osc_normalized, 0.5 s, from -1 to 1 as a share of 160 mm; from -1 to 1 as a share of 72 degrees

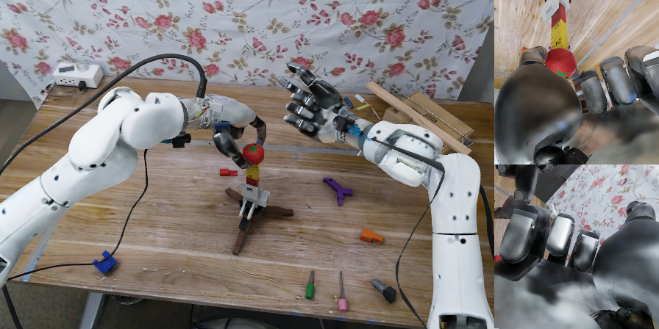R 645 -76 380, 61 66 45, -37 -27 89, 52, tips 26 -128 249, 26 -192 248, 29 -143 144, 51 -138 138, 63 -148 117. L 524 -13 270, -10 -24 -97, 95 -32 -2, 42, tips -46 145 231, -45 198 231, -14 157 133, 6 159 130, 23 168 117. Camera 36 -36 891, 60 4 -80, 6 -100 0

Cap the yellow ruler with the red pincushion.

[0.000, 0.000, 0.000, 0.000, 0.000, 0.000, -0.14, 0.000, 0.000, 0.000, 0.000, 0.000, 0.000, 0.000, 0.000, 0.000, 0.000, 0.000, 0.000, 0.000, 0.000, 0.000, 0.006, -0.002, -0.032, -0.001, 0.002, 0.003, 1.00, 0.000, 0.000, 0.000, 0.000, 0.000, 0.000, 0.000, 0.000, 0.000, 0.000, 0.000, 0.000, 0.000, 0.000, 0.000]
